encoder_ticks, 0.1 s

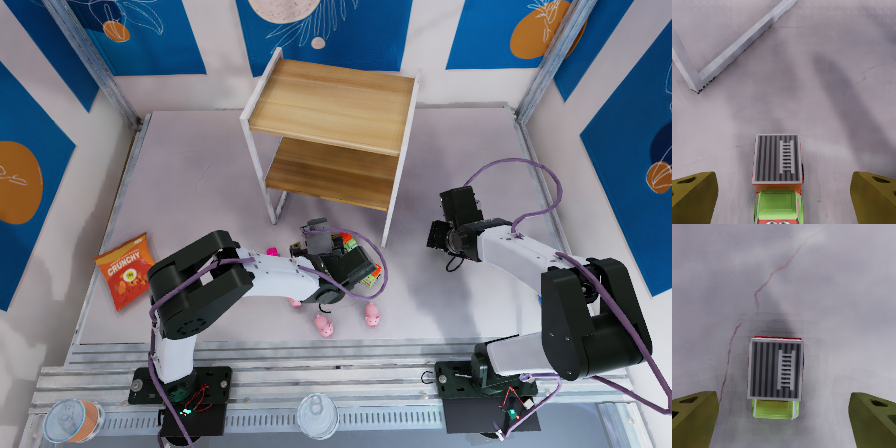R joints 11 82 38 -21 14 26, 303 -289 43, 45 -15 -88, -31 -95 1, 65. L joints -62 113 59 -12 -58 -64, 303 39 47, 84 22 -50, 25 -97 -1, 64. Camera -110 -11 850, 50 0 -87, -2 -100 -1
2174,2976,2482,1806,2206,2347,65,1348,3336,2719,1906,1392,1324,64

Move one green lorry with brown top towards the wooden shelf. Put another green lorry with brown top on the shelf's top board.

2177,3024,2468,1872,2217,2366,64,1362,3367,2703,1965,1404,1343,64
